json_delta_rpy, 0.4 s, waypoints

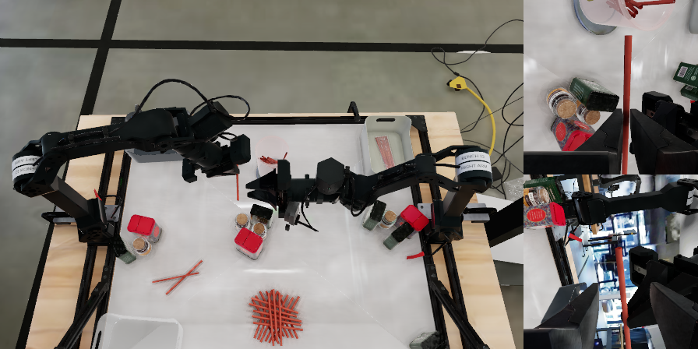R 47 41 209, 2 100 -4, 12 4 99, 33. L 93 82 216, 0 -54 -84, 5 -84 54, 4. Camera -305 13 1049, 42 0 -91, 0 -100 -1

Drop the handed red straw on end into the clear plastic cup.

{"right": {"position": {"x": -1.4, "y": 20.0, "z": 15.4}, "rotation": {"roll": 0.6, "pitch": -7.6, "yaw": 0.5}}, "left": {"position": {"x": -8.0, "y": -17.2, "z": 15.7}, "rotation": {"roll": -5.5, "pitch": -1.3, "yaw": -2.5}, "grip": 0.00}}
